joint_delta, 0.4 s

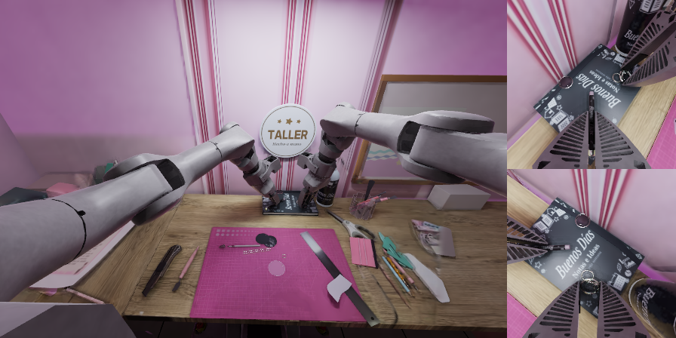R joints -5 -21 -84 -44 51 -66 32, 421 -178 37, 20 14 -97, 57 -82 0, 33. L joints 24 7 56 -55 -22 61 -32, 427 -59 38, 31 -40 -86, -79 -61 0, 7. Base. Camera -239 26 584, 86 1 -51, 1 -100 0

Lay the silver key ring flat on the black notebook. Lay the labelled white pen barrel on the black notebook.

R500501499501500501500542 L500500500499501500501518
